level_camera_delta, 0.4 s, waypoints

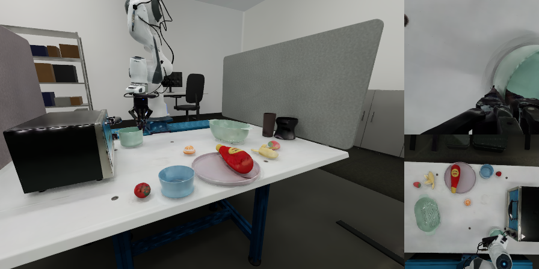R -348 256 969, -5 100 -4, -78 -7 -62, 4. Camera 325, 0 27 96, 100 0 0

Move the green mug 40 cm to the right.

R499500499499500500538
